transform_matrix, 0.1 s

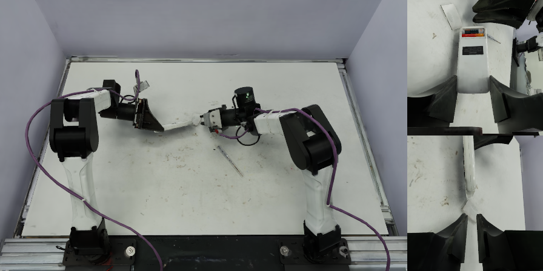R 433 10 50, 12 93 -36, 78 13 62, 14. L 400 160 56, 3 -96 -29, -54 -26 80, 54. Camera -164 12 939, 51 0 -86, -1 -100 0
right matrix: -0.619 0.776 0.123 0.433 0.353 0.134 0.926 0.010 0.702 0.616 -0.357 0.050; gripper: 0.014
left matrix: 0.844 -0.536 0.032 0.400 -0.131 -0.264 -0.956 0.160 0.521 0.802 -0.293 0.056; gripper: 0.054

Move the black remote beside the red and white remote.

right matrix: -0.608 0.787 0.101 0.423 0.353 0.155 0.923 0.009 0.711 0.597 -0.372 0.042; gripper: 0.010
left matrix: 0.815 -0.579 0.028 0.400 -0.155 -0.265 -0.952 0.174 0.558 0.771 -0.306 0.065; gripper: 0.013
